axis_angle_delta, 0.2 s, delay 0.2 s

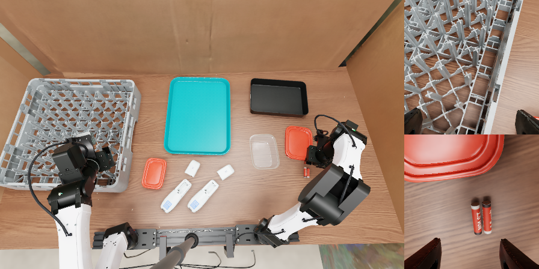R 256 -476 79, -6 1 -100, -30 -95 1, 41. L 286 325 227, 65 16 -74, 23 -97 -1, 71. Camera 54 -33 945, 37 0 -93, -4 -100 -1

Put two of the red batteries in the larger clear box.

right position: -1.6 -0.3 0.6; rotation: -0.08 -0.99 0.09 2.4; gripper: 4.2
left position: 0.0 0.0 0.0; gripper: 7.2
